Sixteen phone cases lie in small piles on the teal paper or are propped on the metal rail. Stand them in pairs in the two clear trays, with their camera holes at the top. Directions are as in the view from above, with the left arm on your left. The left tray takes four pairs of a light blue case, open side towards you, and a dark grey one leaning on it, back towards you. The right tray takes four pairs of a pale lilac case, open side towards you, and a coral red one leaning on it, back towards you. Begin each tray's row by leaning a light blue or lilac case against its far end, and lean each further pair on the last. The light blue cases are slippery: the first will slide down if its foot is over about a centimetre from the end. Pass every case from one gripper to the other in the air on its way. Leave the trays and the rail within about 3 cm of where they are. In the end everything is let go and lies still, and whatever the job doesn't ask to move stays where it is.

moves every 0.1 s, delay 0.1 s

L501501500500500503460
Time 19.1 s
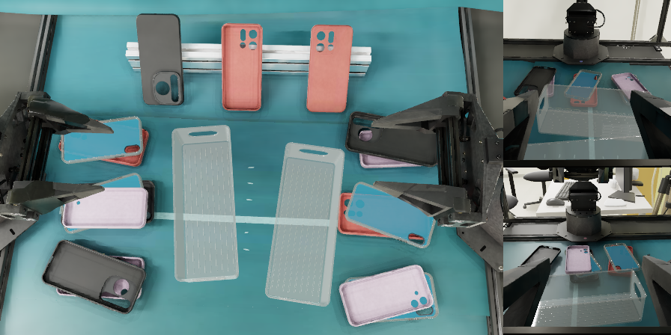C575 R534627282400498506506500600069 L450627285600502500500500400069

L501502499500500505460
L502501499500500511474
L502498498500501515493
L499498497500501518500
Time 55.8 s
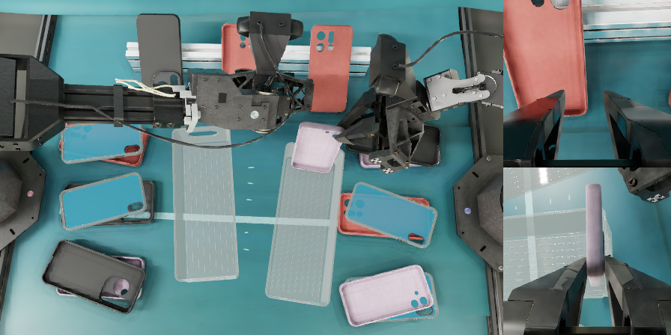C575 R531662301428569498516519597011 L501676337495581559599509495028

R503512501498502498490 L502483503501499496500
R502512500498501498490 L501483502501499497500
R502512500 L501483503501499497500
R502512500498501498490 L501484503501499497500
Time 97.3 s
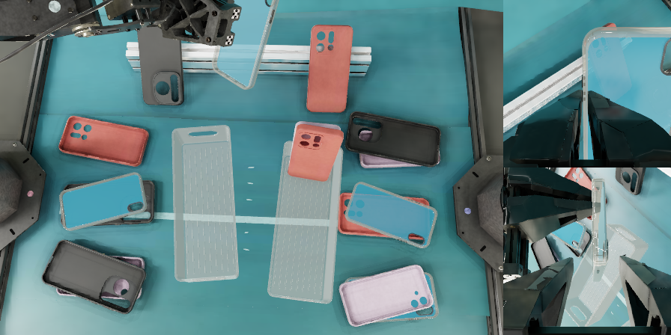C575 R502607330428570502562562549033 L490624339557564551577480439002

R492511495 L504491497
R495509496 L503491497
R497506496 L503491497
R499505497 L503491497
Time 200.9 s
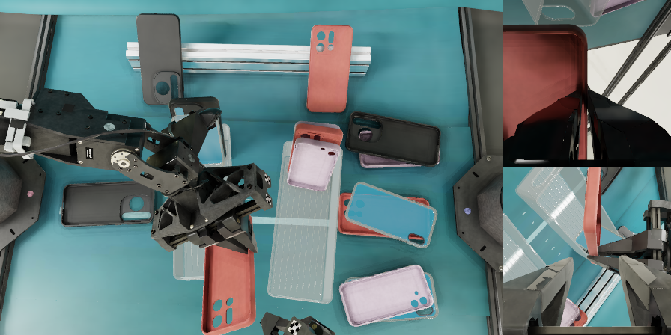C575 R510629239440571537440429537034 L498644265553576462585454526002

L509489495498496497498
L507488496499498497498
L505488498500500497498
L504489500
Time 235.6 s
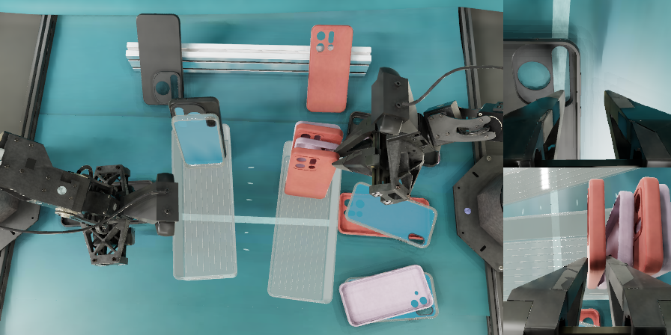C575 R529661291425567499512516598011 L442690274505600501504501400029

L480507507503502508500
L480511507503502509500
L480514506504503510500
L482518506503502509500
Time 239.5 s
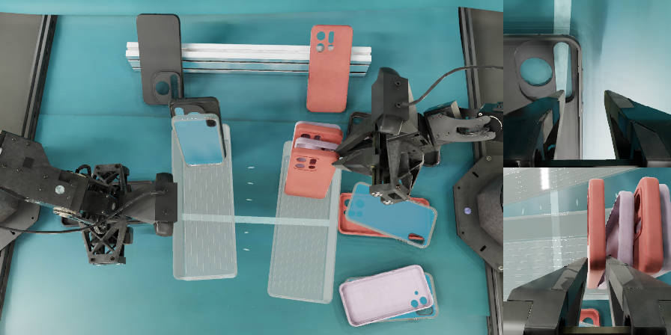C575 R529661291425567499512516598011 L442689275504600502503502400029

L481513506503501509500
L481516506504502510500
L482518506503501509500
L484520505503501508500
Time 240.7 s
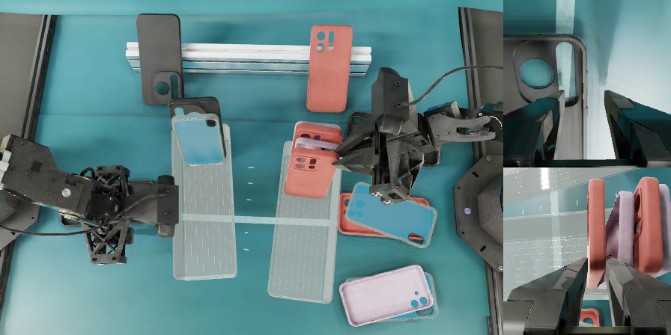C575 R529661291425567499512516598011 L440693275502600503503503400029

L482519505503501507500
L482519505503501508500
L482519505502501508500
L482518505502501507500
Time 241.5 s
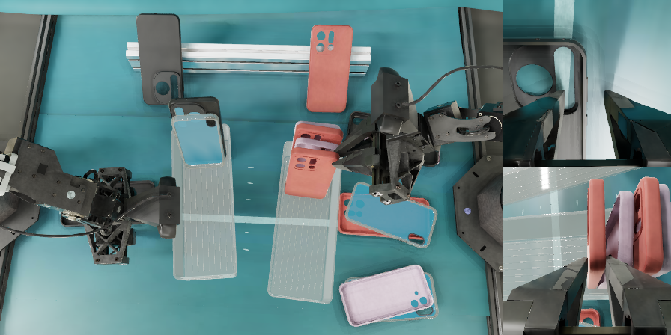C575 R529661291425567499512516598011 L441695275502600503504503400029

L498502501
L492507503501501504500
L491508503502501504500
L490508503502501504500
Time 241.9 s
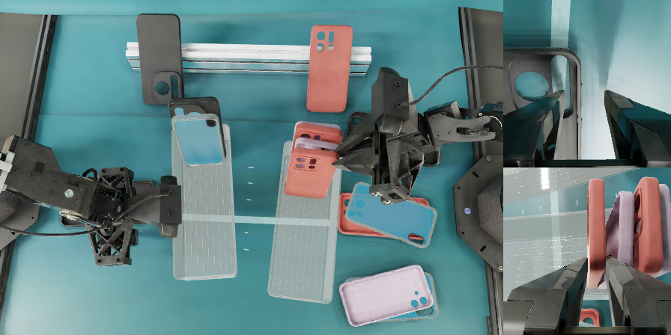C575 R529661291425567499512516598011 L443693275505600501504501400029

L491509503502501504500
L490506504502501504500
L489503504502501505500
L490501504502501504500
L490500504502501504500
L491503504502501504500
L490507503501501505500
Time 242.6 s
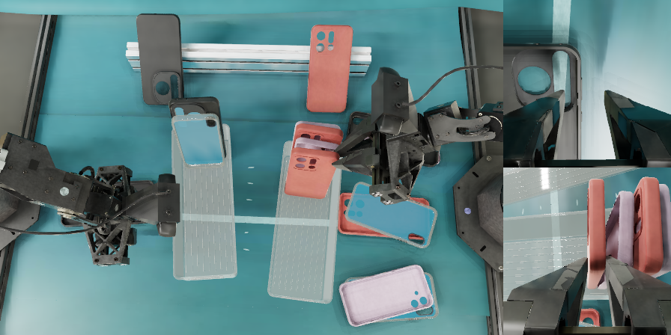C575 R529661291425567499512516598011 L443691275505600501504501400029

L490509504502501504500
L488508504502501505500
L485507505502501506500
L483507506503501507500
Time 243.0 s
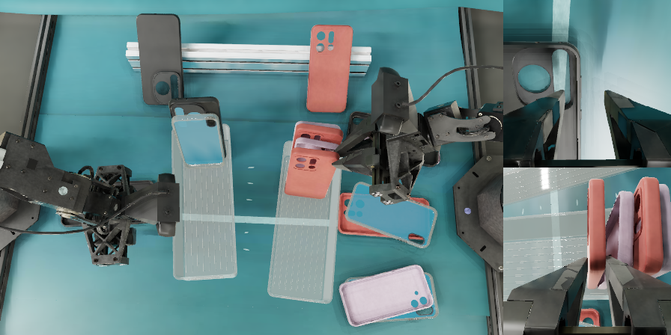C575 R529661291425567499512516598011 L443690274505600501504501400029

L481506506503501507500
L481506506503502507500
L482508506502501506500
L482513506503501508500
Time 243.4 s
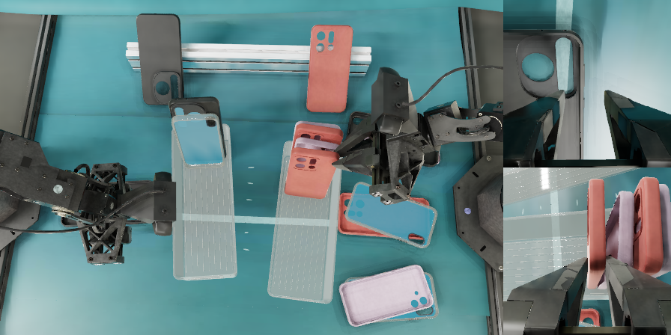C575 R529661291425567499512516598011 L441689275503600502504502400029

L481516506503502510500
L481519506503502510500
L483521505503501508500
L485520505503501507500
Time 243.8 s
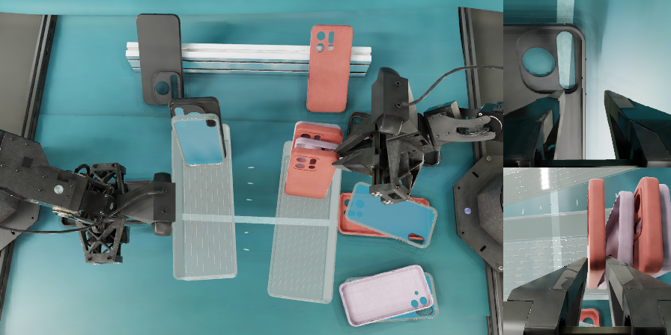C575 R529661291425567499512516598011 L440689275501600503503502400029

L484521505503501507500
L483523505503501507500
L483521504502501508500
L483519505502501507500
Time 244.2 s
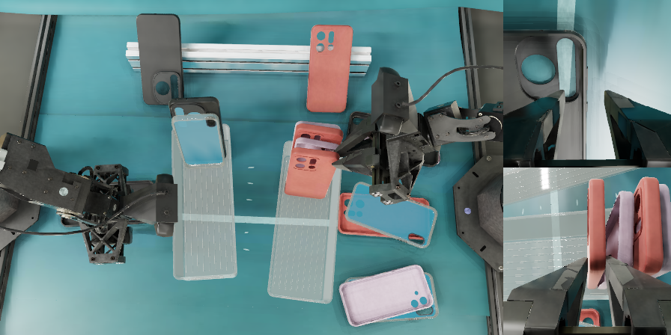C575 R529661291425567499512516598011 L440692275501600503503503400029

L483519505502501507500
L483519505502502507500
L483519505502502508500
L483519505503501507500
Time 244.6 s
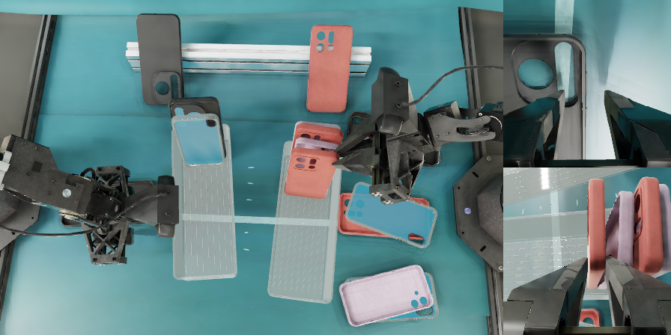C575 R529661291425567499512516598011 L440693275501600503503503400029

L482519505503501507500
L482519505502501507500
L482518505502501507500
L482519505502501508500
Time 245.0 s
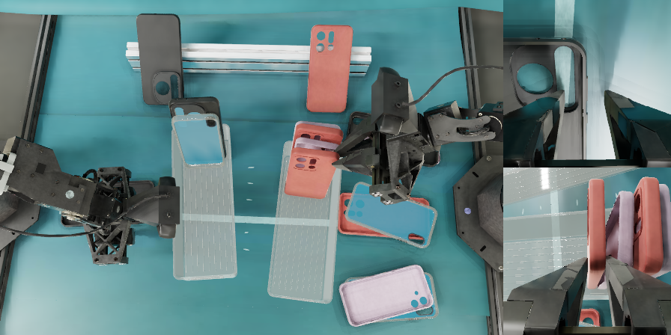C575 R529661291425567499512516598011 L441695275502600503503503400029

L482519505502501508500
L500500500500500500500
L500500500
L498502501
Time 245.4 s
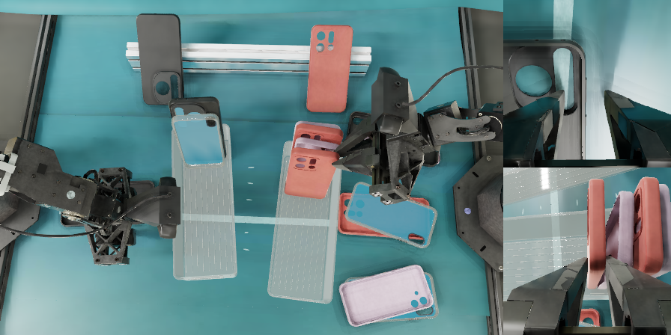C575 R529661291425567499512516598011 L442695275503600502504502400029

L493507503501501503500
L491508503502501504500
L491508503502501504500
L490509503502501504500
L490509504502501504500
L490509504502501504500
L487507504502501504500
L485505504502501504500
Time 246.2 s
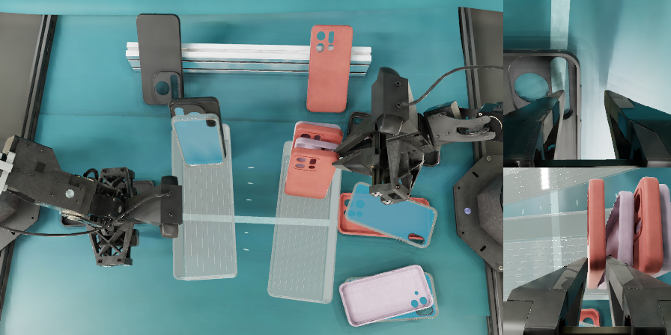C575 R529661291425567499512516598011 L443693274505600501504501400029

L484505504502501505500
L480508505503502509500
L477510505504502511500
L477510506504502513500
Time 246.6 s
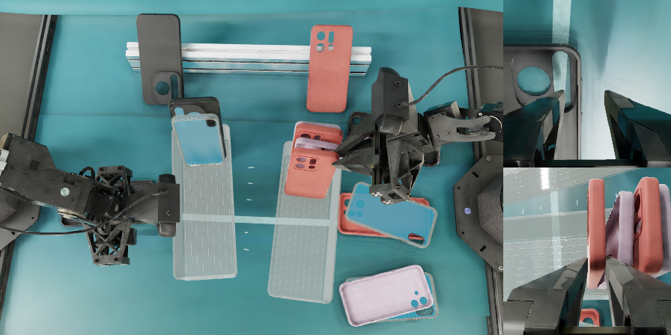C575 R529661291425567499512516598011 L442692275504600502504502400029

L479510506505503513500
L483510506504502511500
L483511505503502508500
L482512505503501506500
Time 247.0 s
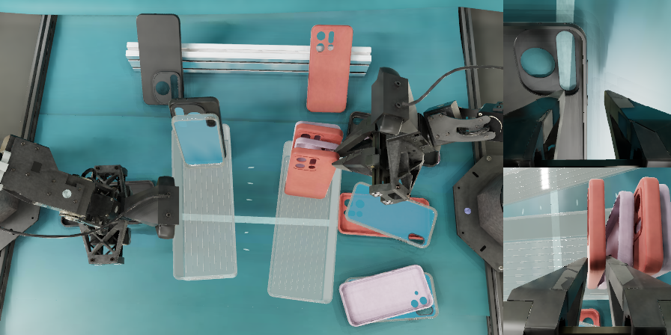C575 R529661291425567499512516598011 L439691275497600504503504400029

L480512506502501506500
L477512506502502506500
L478512506502501506500
L477513506502501506500
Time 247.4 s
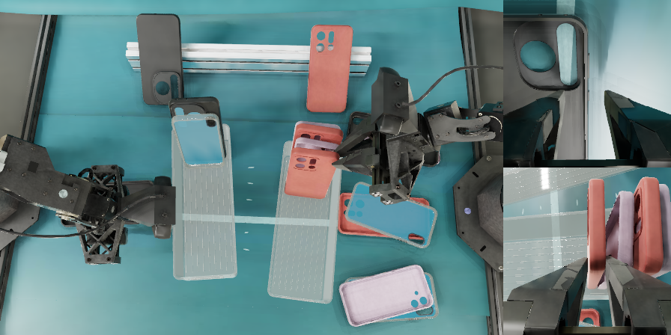C575 R529661291425567499512516598011 L437692276497600504502504400029

L478514506502501506500
L477515507502501506500
L480516506502501506500
L483517506502501506500
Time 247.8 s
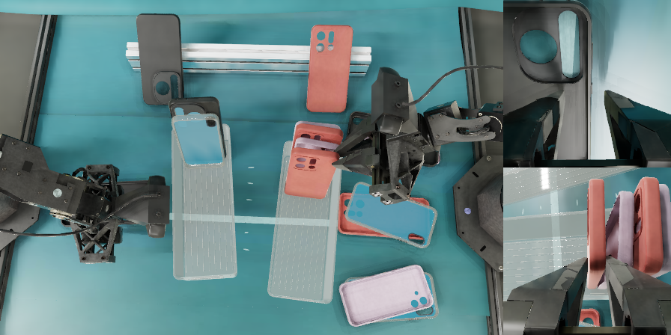C575 R529661291425567499512516598011 L435693276497600504502504400029

L483517505503501506500
L483518505503501507500
L482520505502501507500
L481520506502502507500
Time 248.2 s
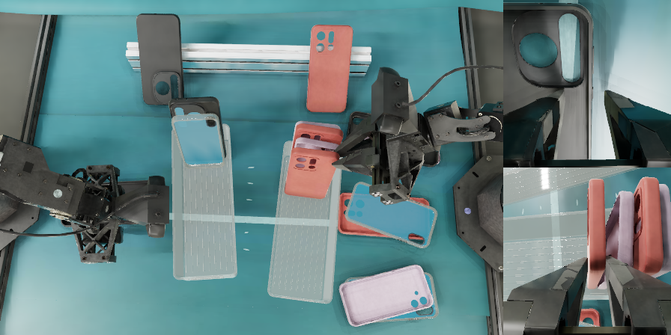C575 R529661291425567499512516598011 L435694276498600504503504400029

L481520506502501507500
L481519505503501508500
L500500500500500500500
hold
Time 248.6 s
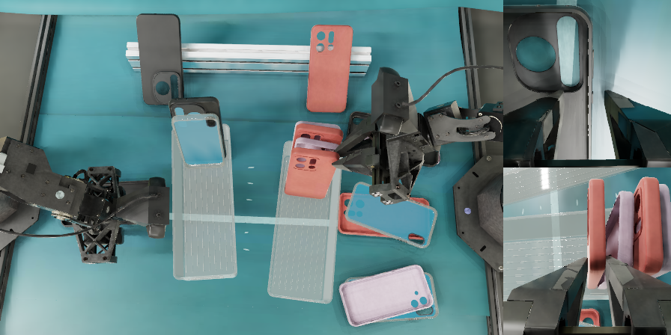C575 R529661291425567499512516598011 L435695276499600504502504400029

L498502501
L492507503501500503500
L490508503502501504500
L490509504502501505500
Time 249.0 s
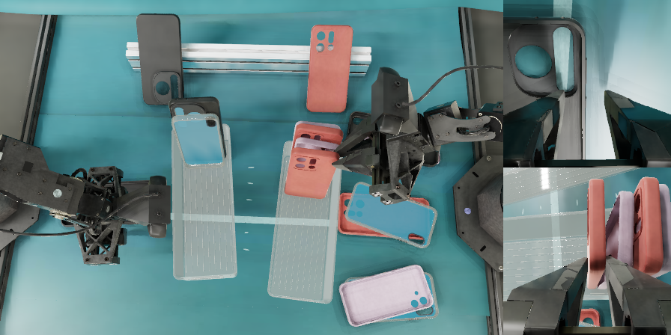C575 R529661291425567499512516598011 L438693275502600502503502400029

L490509504502501505500
L489509504502501505500
L490509504502501505500
L489510504502501505500
L489512504502501505500
L488516504502501505500
L487516505502501505500
L486518505502501506500
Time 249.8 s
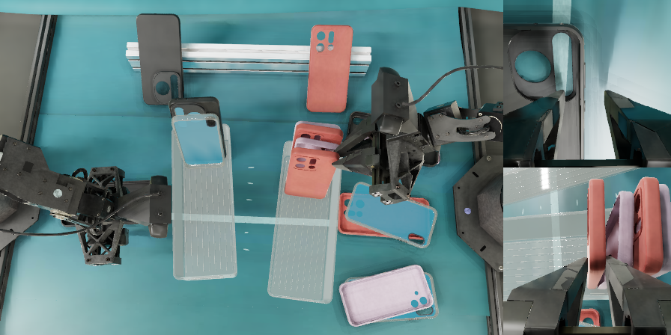C575 R529661291425567499512516598011 L439693275504600502504502400029

L483521505502501507500
L482520505502501507500
L481519505502501507500
L481519505503501507500
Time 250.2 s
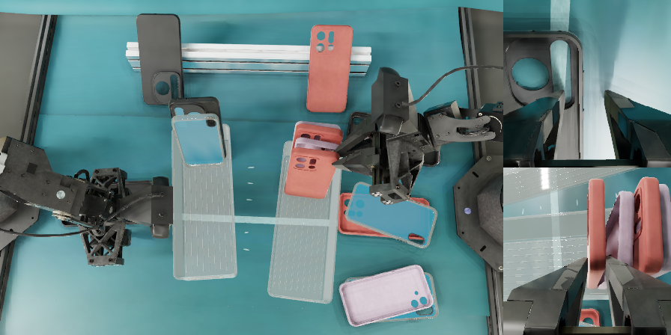C575 R529661291425567499512516598011 L439695275505600502504502400029

L481520505503501508500
L500500500500500500500
L500500500
L498502501
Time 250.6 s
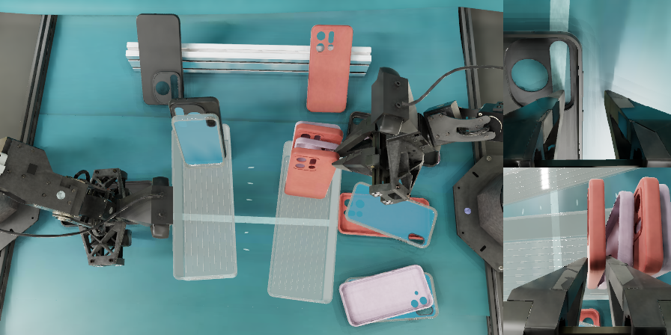C575 R529661291425567499512516598011 L440694274507600501504501400029

L493507503501501503500
L491509503502501504500
L490509503502501504500
R500500500501500501514 L490508503502501504471
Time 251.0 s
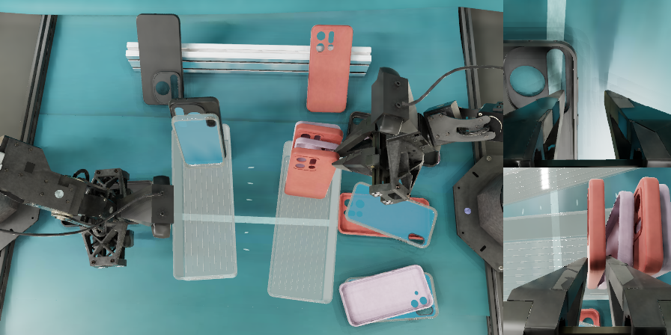C575 R529661291425567499512516598011 L442693274509600500505500400029

R500500500501500501506 L491508504502501504471
L490508503502501504485
R501502499 L490509503502501505500
R502500499 L490508503502501505500
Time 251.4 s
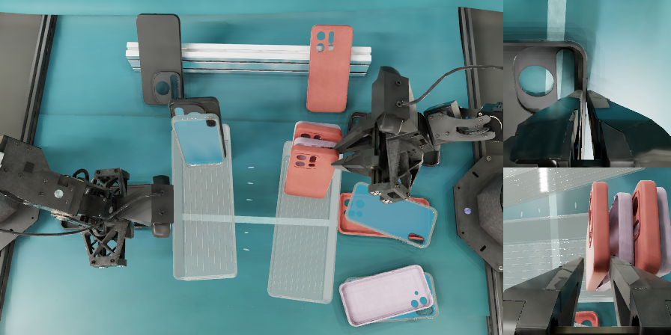C575 R529661291425566499513515598017 L442693274509600500505500400002

R503498499 L490509504502501504500
R507496499 L490509503502501504499
R510493499 L489510504502501505499
R515488499 L489507504502501505499
